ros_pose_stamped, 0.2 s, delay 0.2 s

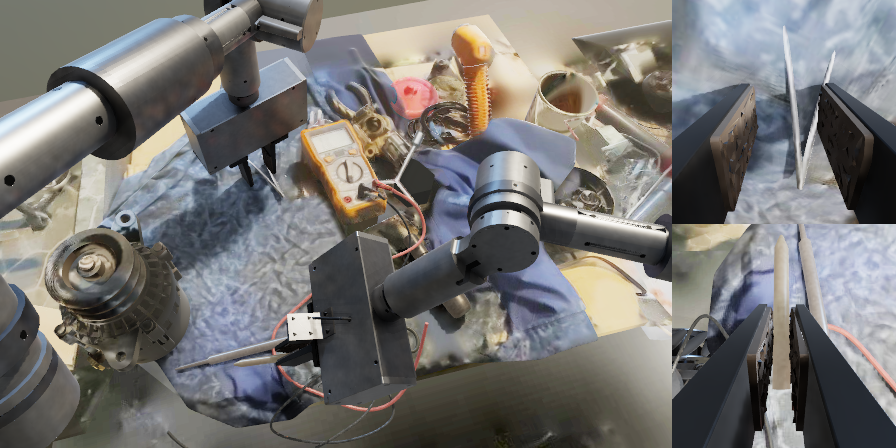R 360 195 62, 8 61 -79, 99 -13 0, 7. L 641 183 36, 5 2 -100, 35 -94 0, 30. Camera 196 187 647, 47 -13 -87, -26 -97 0
right_pose: {position: {x: 0.3595, y: 0.1953, z: 0.0622}, orientation: {x: -0.711, y: -0.624, z: -0.244, w: 0.213}}
right_gripper: {position: 0.0073}
left_pose: {position: {x: 0.6406, y: 0.1833, z: 0.0361}, orientation: {x: -0.983, y: -0.179, z: -0.027, w: 0.003}}
left_gripper: {position: 0.0296}

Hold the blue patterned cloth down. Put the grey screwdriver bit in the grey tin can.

right_pose: {position: {x: 0.3628, y: 0.1918, z: 0.0590}, orientation: {x: -0.712, y: -0.623, z: -0.244, w: 0.212}}
right_gripper: {position: 0.0000}
left_pose: {position: {x: 0.6414, y: 0.1831, z: 0.0327}, orientation: {x: -0.983, y: -0.179, z: -0.028, w: 0.003}}
left_gripper: {position: 0.0300}
